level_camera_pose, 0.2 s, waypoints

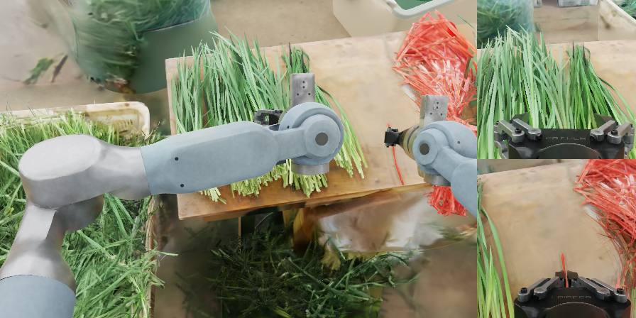R 355 877 532, 4 81 58, 100 0 -8, 5. L 102 796 536, -2 77 64, 100 0 3, 99. Camera 913, 0 88 47, 100 0 0
R589719383504581558600500492005 L526699384498577564600500503099

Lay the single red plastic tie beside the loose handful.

R580721386497582557600500505000 L512696377502576565600500498099
